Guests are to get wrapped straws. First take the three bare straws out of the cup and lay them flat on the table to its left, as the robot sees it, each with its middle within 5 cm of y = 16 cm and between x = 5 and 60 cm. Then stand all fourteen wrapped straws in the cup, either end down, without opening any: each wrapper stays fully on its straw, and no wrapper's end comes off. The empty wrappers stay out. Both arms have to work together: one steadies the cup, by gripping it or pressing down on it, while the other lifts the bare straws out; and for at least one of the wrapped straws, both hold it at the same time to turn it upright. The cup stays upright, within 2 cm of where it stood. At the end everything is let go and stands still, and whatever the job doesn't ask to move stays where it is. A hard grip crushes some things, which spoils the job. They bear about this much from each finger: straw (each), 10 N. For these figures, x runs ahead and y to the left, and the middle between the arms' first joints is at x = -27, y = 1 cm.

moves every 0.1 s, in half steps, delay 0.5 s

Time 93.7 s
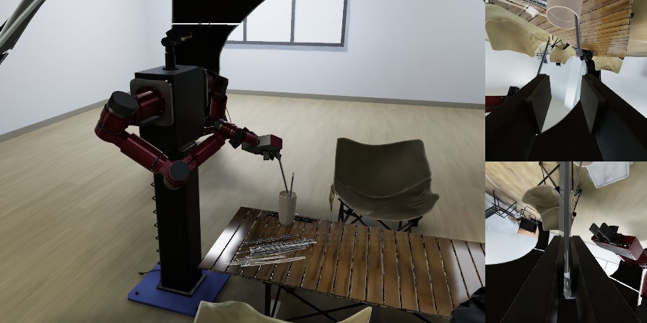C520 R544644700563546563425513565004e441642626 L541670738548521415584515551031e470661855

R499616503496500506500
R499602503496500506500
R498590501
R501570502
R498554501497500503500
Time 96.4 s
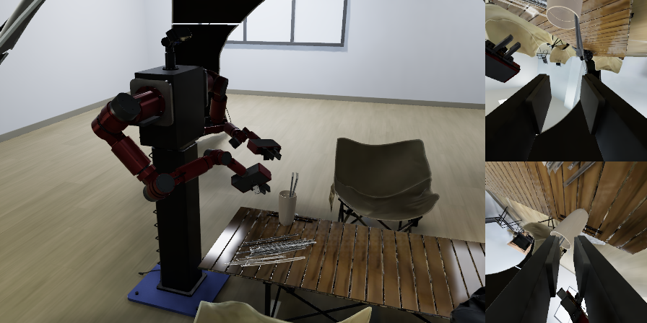C520 R520692675561571535424565502014e422653612 L541670738548521415584515551031e470661855

R445574420435418496500
R449574419433418497500e506460453
R452572422435418498500e504472471
R456574439447432500500
R467570450459448498500
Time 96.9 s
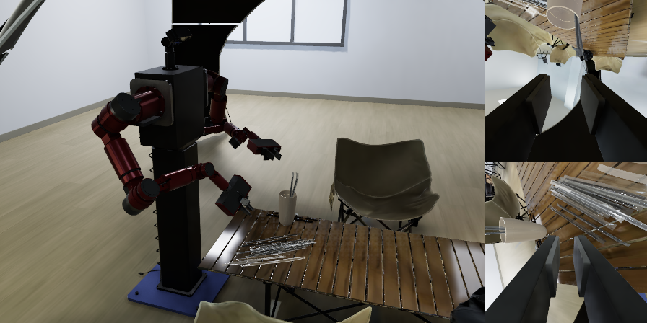C520 R504707657553580526460551424014e416649594 L541670738548521415584515551031e470661855

R480546475479472501500
R495522491496496501500
R501508502
R498502501
hold
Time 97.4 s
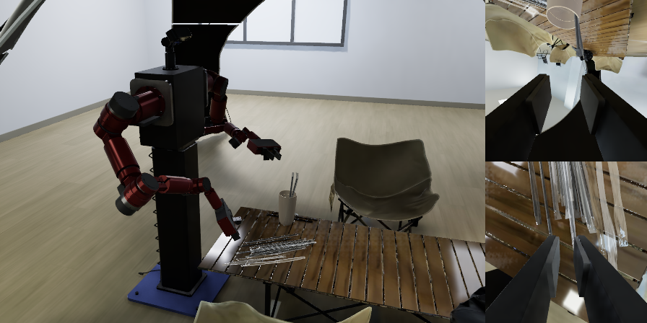C520 R491728639541591512526501403014e417641585 L541670738548521415584515551031e470661855

hold
R503504503
R508508505
R520516508
R531524510
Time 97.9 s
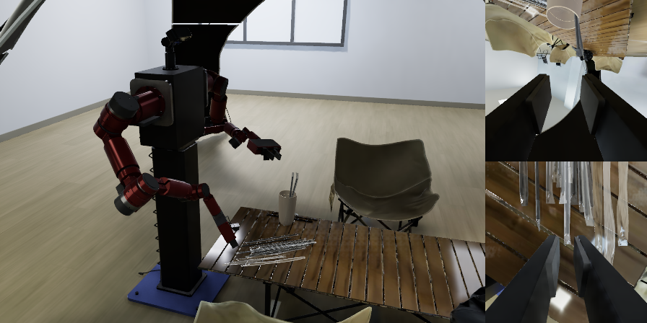C520 R491730638541591511527500404014e418642586 L541670738548521415584515551031e470661855

R536526510497498499500
R536528512
R528528511
R520524508
R508512505
R501502504
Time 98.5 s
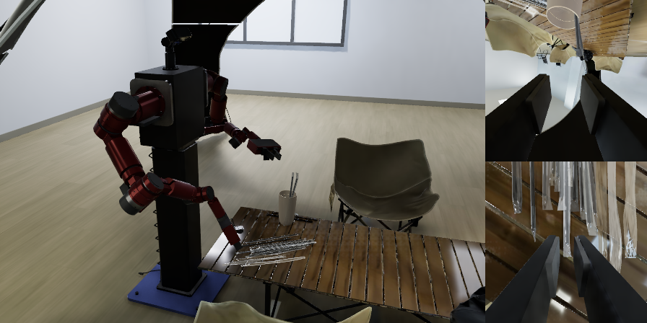C520 R497735639541591511527499404014e422642590 L541670738548521415584515551031e470661855

hold
hold
hold
R498502501
hold
